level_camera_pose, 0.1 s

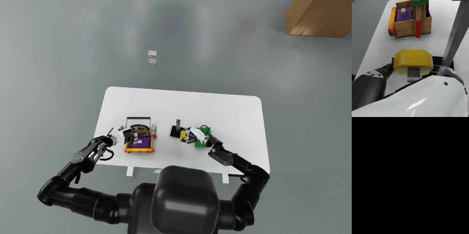R 63 1144 371, -85 52 -4, 4 14 99, 55, tips -18 108 204, -17 184 218, -32 110 174, -53 115 167, -72 125 156. L -169 966 342, 96 -2 29, -17 78 60, 77, tips 29 97 189, 29 205 194, 39 126 148, 60 131 142, 82 134 135. Camera 1247, 1 91 41, 100 -1 0
R516786343415552496504514599055t500500500i500500500m500500500r500500500l500500500 L458741336596498529483578560077t500500500i500500500m500500500r500500500l500500500

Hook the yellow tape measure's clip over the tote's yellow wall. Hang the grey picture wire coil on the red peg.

R515786343415552496504514599011 L473745335595497530486583554081t500501500
